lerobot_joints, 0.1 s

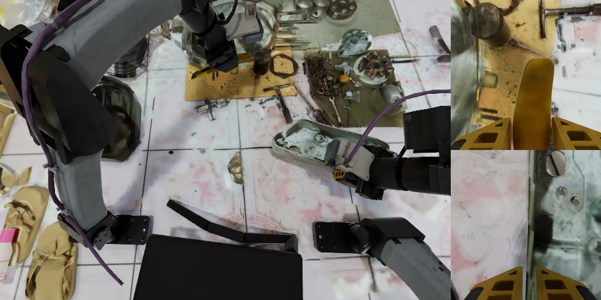R joints 4 48 35 -62 -20 -65, 150 -243 111, 21 36 -91, 94 -33 9, 5. L joints -30 129 123 -64 17 43, 423 10 151, 13 -41 -90, -97 -25 -3, 26. Camera 53 5 570, 29 3 -96, 3 -100 -2
{"right_j1.pos": 3.9, "right_j2.pos": 48.4, "right_j3.pos": 34.8, "right_j4.pos": -61.9, "right_j5.pos": -20.0, "right_j6.pos": -65.1, "right_grip.pos": 5, "left_j1.pos": -30.1, "left_j2.pos": 129.3, "left_j3.pos": 122.6, "left_j4.pos": -63.6, "left_j5.pos": 16.8, "left_j6.pos": 43.1, "left_grip.pos": 28}

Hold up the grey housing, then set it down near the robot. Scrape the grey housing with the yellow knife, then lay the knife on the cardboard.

{"right_j1.pos": -0.4, "right_j2.pos": 49.8, "right_j3.pos": 29.0, "right_j4.pos": -63.8, "right_j5.pos": -23.8, "right_j6.pos": -75.3, "right_grip.pos": 0, "left_j1.pos": -32.1, "left_j2.pos": 139.1, "left_j3.pos": 130.4, "left_j4.pos": -67.8, "left_j5.pos": 4.8, "left_j6.pos": 51.1, "left_grip.pos": 0}
